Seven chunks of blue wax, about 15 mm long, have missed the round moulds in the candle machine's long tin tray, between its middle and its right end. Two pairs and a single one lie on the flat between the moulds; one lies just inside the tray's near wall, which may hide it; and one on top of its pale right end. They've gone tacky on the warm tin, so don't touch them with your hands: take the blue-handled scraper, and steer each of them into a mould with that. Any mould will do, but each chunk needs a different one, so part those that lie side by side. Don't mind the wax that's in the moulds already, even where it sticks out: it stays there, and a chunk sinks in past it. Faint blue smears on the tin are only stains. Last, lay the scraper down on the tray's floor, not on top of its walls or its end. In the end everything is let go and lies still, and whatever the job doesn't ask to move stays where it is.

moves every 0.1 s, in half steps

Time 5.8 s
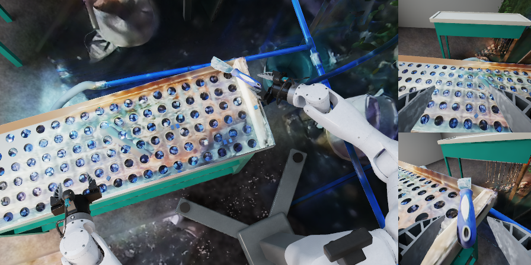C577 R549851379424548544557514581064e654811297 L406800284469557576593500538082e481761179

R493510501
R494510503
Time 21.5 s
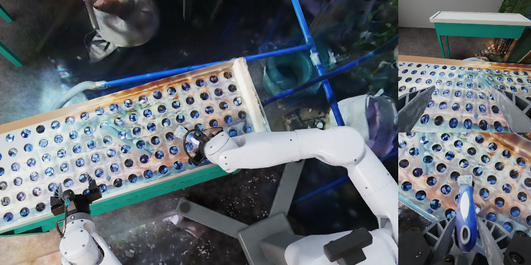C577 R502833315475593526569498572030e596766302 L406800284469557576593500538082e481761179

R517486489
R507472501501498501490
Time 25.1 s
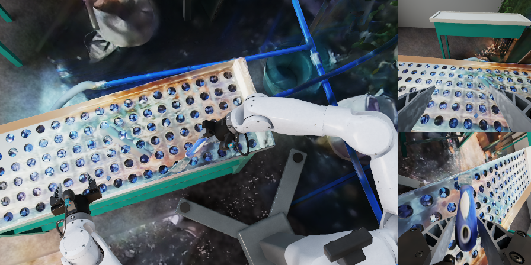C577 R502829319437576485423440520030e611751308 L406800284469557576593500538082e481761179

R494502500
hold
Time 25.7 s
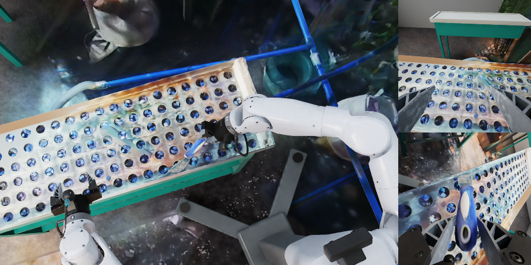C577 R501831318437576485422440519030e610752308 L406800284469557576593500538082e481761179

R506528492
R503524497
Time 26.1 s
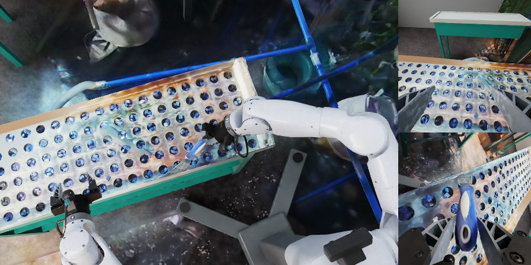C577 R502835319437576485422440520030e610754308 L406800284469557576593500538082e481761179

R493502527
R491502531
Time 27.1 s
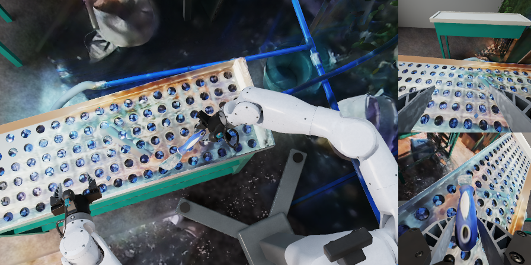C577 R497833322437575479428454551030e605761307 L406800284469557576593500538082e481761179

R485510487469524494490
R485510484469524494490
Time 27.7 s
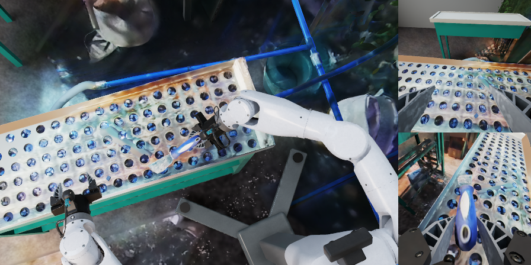C577 R492836317434570472446483582030e602769306 L406800284469557576593500538082e481761179

R482508476469524494490
R482508473469524494490
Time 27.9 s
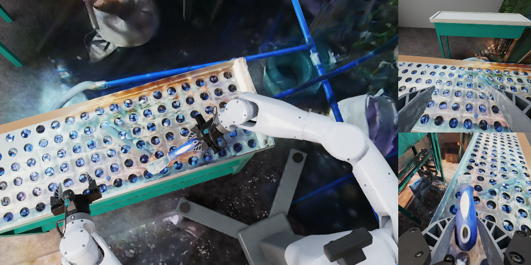C577 R490837314434568470454494588030e602771305 L406800284469557576593500538082e481761179

R482508473470524495490
R482508473470524495490e503534497
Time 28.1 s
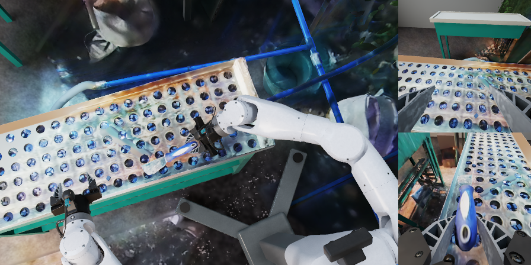C577 R488838312432567469462504592030e602774305 L406800284469557576593500538082e481761179

R481508469470524495490e503534497
R481506469468524495490
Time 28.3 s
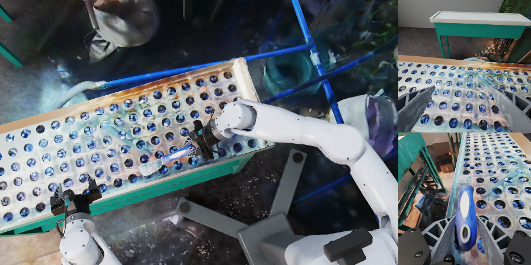C577 R486838309430564468471515594030e602777305 L406800284469557576593500538082e481761179

R481506469469524494490
R478504469470524495490
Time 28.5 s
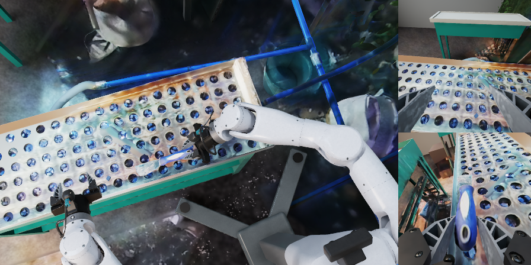C577 R484839307429562468480526595030e602780304 L406800284469557576593500538082e481761179

R476502462469522497490
R476502462469524494490
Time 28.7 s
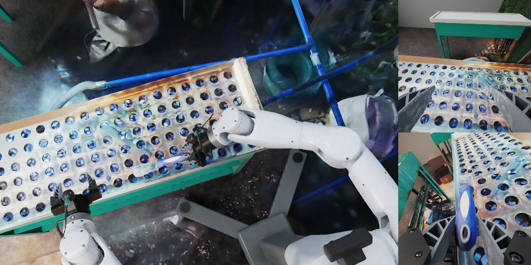C577 R482839304427560468487534593030e602782304 L406800284469557576593500538082e481761179

R475502460469524494490
R474500459469522497490
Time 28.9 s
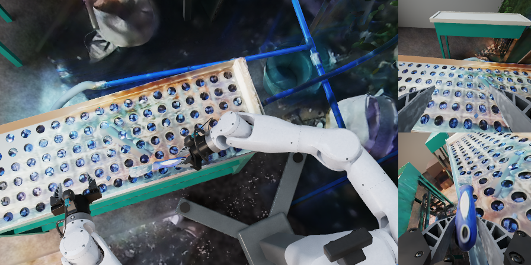C577 R480839301426559468497544590030e602785303 L406800284469557576593500538082e481761179

R472502460468522495490
R472500460469522494490
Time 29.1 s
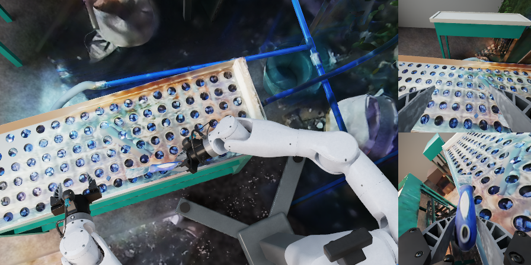C577 R476839297424556469508556582030e601789301 L406800284469557576593500538082e481761179

R469498460470522495490
R468496459469524497490
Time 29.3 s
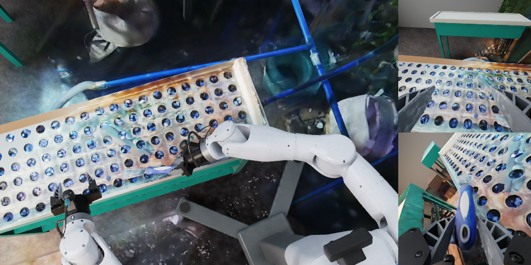C577 R473839294422554470516565575030e600792299 L406800284469557576593500538082e481761179

R467496457468524495490
R467494457468522495490
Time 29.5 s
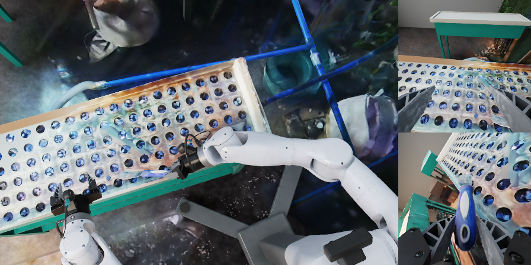C577 R470839290420553471524572565030e598795296 L406800284469557576593500538082e481761179

R464492460470522495490
R464494463470524495490e476530462
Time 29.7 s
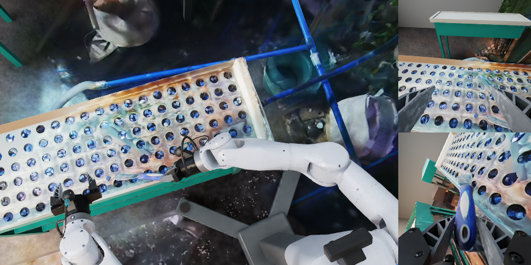C577 R466838287419552473531578555030e596797293 L406800284469557576593500538082e481761179

R461492463468524495490e474528459
R459492461466524497490
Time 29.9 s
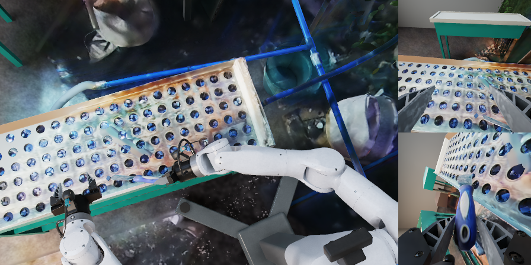C577 R463838285418550474536582545030e594800290 L406800284469557576593500538082e481761179

R461492466470520495490
R468492470476516495490
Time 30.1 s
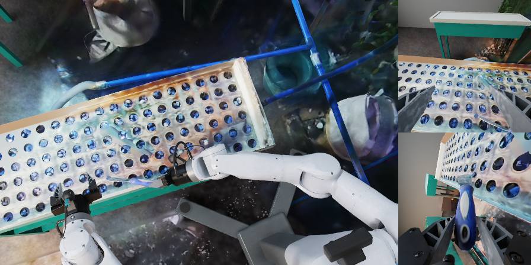C577 R459837281416549476541586531030e591801285 L406800284469557576593500538082e481761179

R472492477482514498490
R485496484489508500490
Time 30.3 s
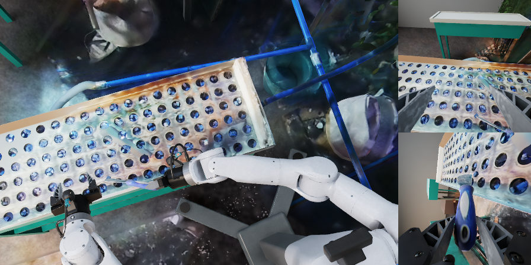C577 R456837280415548477543587525030e589801283 L406800284469557576593500538082e481761179

R489498489490506498490
R487496493490508498490
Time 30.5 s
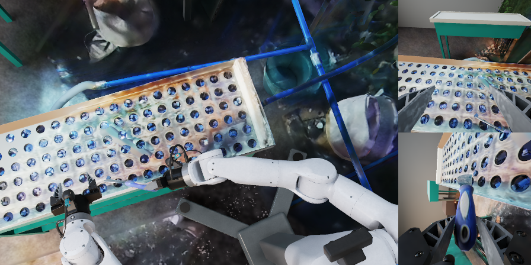C577 R455837279415548478544587520030e588801282 L406800284469557576593500538082e481761179

R485494490490508498490
R486496489490506498490
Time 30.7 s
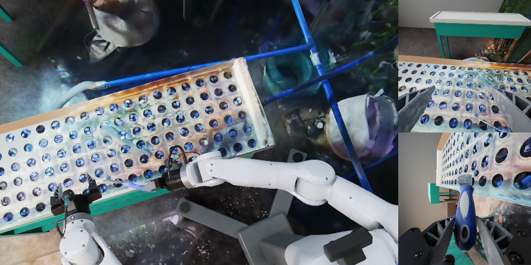C577 R454836278415548479545588516030e587801281 L406800284469557576593500538082e481761179

R486496489490506498490
R486496489490508498490e489488494
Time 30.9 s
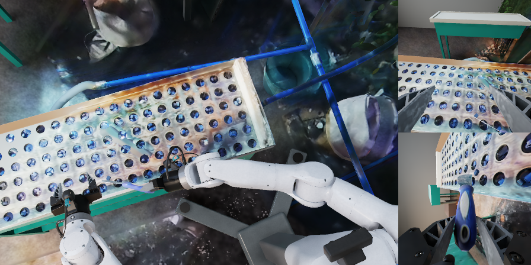C577 R453836278415548479546588513030e586801279 L406800284469557576593500538082e481761179

R489496491493506499490e492488500
R496498499
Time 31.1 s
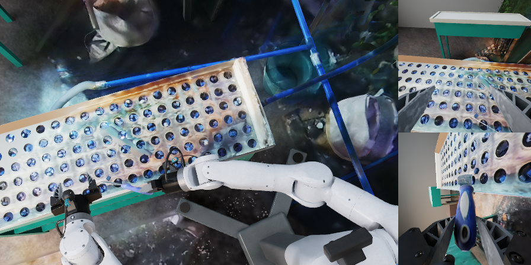C577 R452836276415548480547588509030e585799279 L406800284469557576593500538082e481761179

hold
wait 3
R499510499
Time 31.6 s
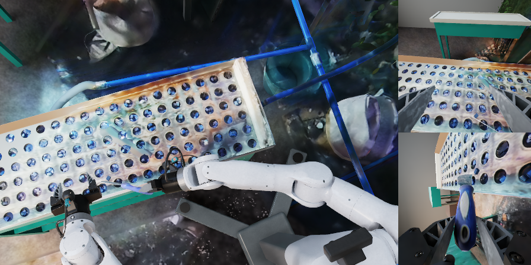C577 R451836277414548480547588509030e584799279 L406800284469557576593500538082e481761179

R500522497500498500490
R503518503
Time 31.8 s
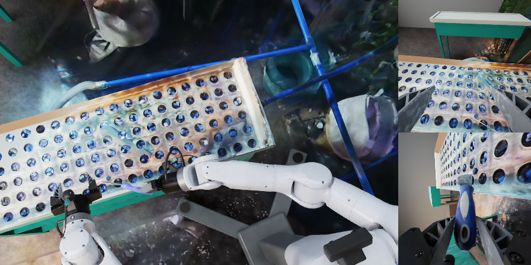C577 R451838277415548479547588509030e584799279 L406800284469557576593500538082e481761179

R506508511
R508502520
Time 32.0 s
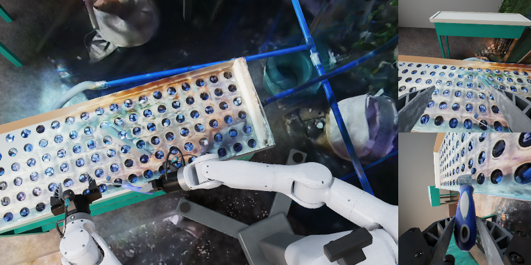C577 R452839277415548479547588509030e584799279 L406800284469557576593500538082e481761179

R511500531
R511500534
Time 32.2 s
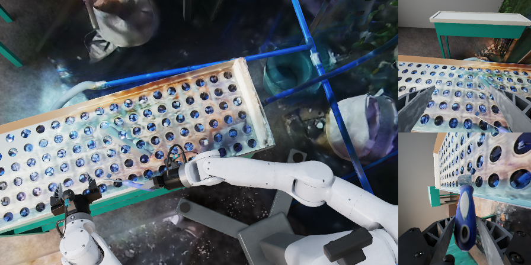C577 R453839280415548479547588509030e585799280 L406800284469557576593500538082e481761179

R511500534
R512502533
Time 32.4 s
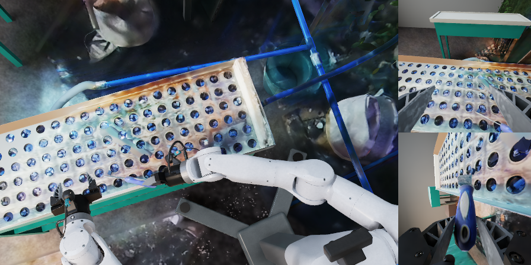C577 R454839283415548479547588509030e586799281 L406800284469557576593500538082e481761179

R510500530
R508500523
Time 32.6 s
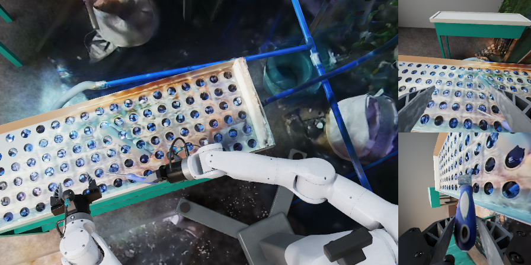C577 R455839286415548479547588509030e586799282 L406800284469557576593500538082e481761179

R507484518503500500490
R507470516506500500490e512486527
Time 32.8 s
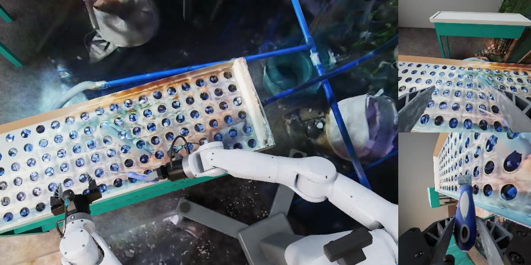C577 R456837287415548479547588510030e587798284 L406800284469557576593500538082e481761179

R504476510e508486520
R504494507
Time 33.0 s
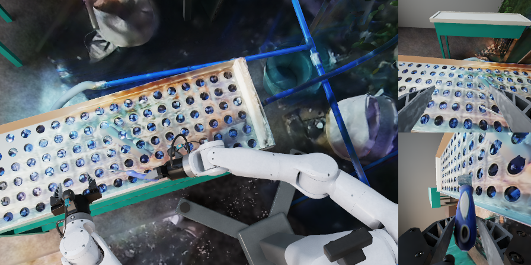C577 R456835288415548480547588511030e588797286 L406800284469557576593500538082e481761179

R501502504
hold
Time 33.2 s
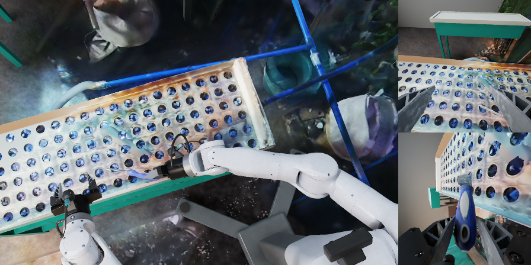C577 R456836288415548480547587511030e588797286 L406800284469557576593500538082e481761179

hold
hold
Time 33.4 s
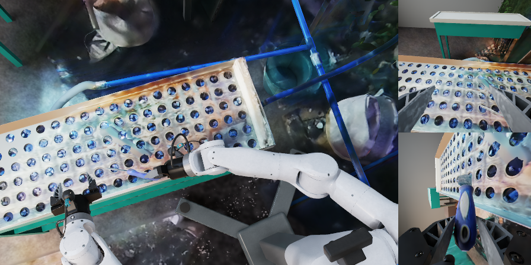C577 R456836288415549480547587511030e588797286 L406800284469557576593500538082e481761179

hold
R515496519516498499490
R529494539533498496490
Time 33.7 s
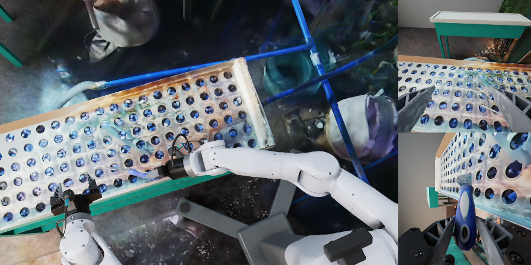C577 R458835290415551483548586519030e590797288 L406800284469557576593500538082e481761179

R538498556540500495490
R539502557541500493490
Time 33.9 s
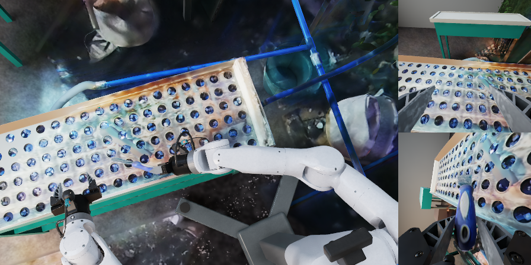C577 R461835295416554491549581531030e593796292 L406800284469557576593500538082e481761179

R539506557540498492490
R539508557538498493490
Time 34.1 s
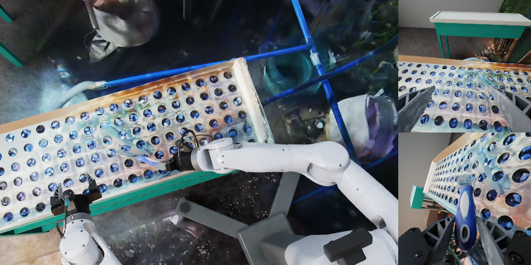C577 R465836300418557498551575543030e596795295 L406800284469557576593500538082e481761179

R540512561540500495490
R540516561540500495490
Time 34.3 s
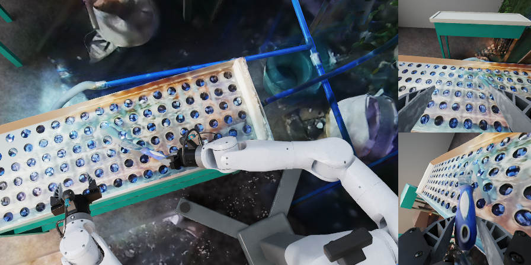C577 R469837306419558506552567554030e600794298 L406800284469557576593500538082e481761179

R540520561540500495490
R540524561538498493490
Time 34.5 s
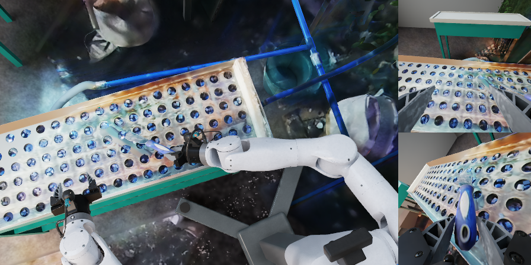C577 R472839311420558514552557563030e602793300 L406800284469557576593500538082e481761179

R540528561538498493490
R540528564538500493490
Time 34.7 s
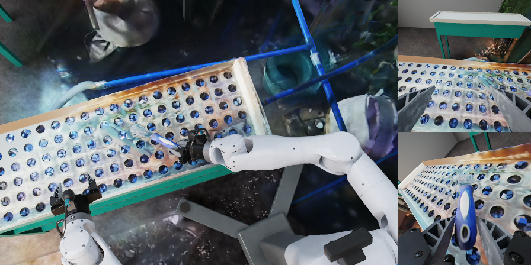C577 R476842317421557522553546571030e605792302 L406800284469557576593500538082e481761179

R526520538523500495490
R524520538523500497490e517510503
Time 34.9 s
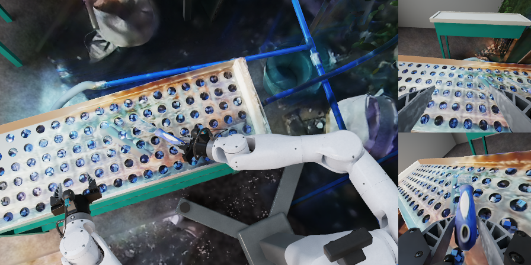C577 R479843321422556526553539575030e607792303 L406800284469557576593500538082e481761179

R529524550531500498490e520512503
R529530539521500496490
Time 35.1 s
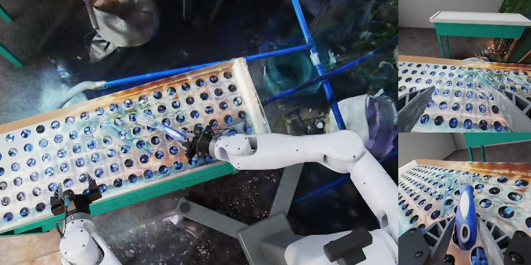C577 R481845325422554531554532578030e608793303 L406800284469557576593500538082e481761179

R528530540521500496490
R531532551530500496490
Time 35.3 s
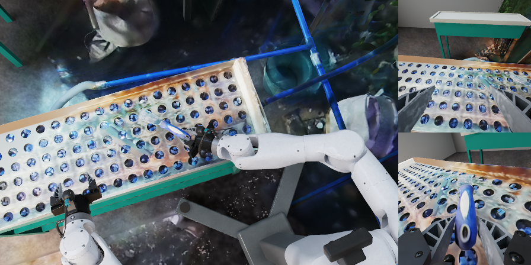C577 R483847328422552535553525581030e609793303 L406800284469557576593500538082e481761179

R531532546523500495490
R528532540520500495490
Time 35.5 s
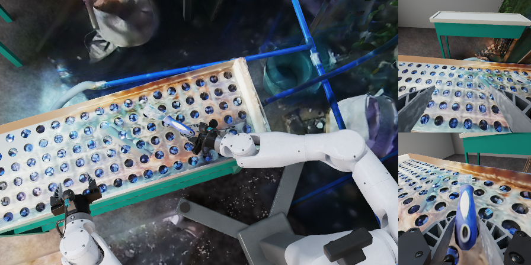C577 R486851334423550540553515583030e610794304 L406800284469557576593500538082e481761179

R524526541521500496490
R524530538518500496490
